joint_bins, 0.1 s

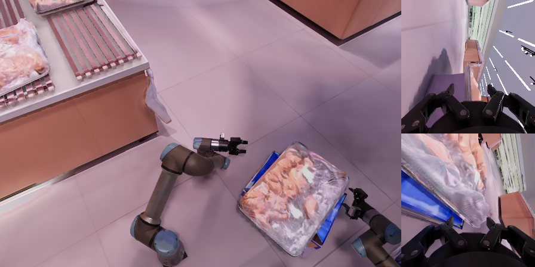R joints 88 -38 46 -125 -40 52, 899 6 256, 31 76 -57, 49 39 78, 88. L joints 118 -36 88 -231 -155 87, 667 538 209, 80 -60 0, 4 5 100, 87. Camera -21 -76 1600, 30 50 -82, 85 -52 -1

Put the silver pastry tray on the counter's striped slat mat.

128 128 128 128 128 128 255 128 128 128 128 128 128 254
